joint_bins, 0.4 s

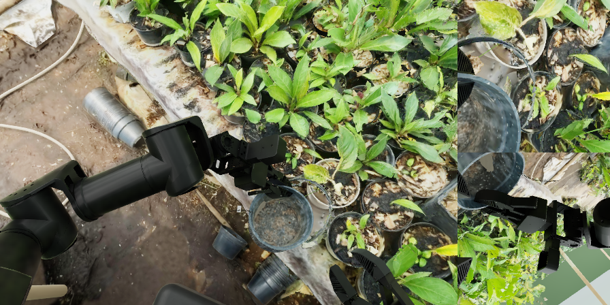R joints 53 -58 -13 -124 16 -31 3, 292 -172 319, 59 79 -17, 57 -26 78, 58. L joints -29 31 -45 -109 15 51 -45, 412 -31 202, 8 -74 -66, -97 -20 11, 7. Camera 178 18 965, 33 14 -93, 38 -92 0

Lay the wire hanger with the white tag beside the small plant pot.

128 128 128 128 128 128 128 154 122 129 134 112 134 148 126 0
